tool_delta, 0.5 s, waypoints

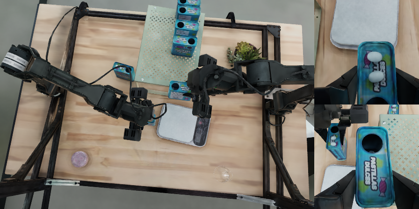R 105 750 210, -62 77 11, 16 -2 99, 36. L -33 895 137, 49 87 -6, -13 1 -99, 35. Camera 1010, 1 98 21, 100 -1 0

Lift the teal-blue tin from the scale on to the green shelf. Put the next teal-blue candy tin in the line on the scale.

R506572505500500499488 L573510535499500501489
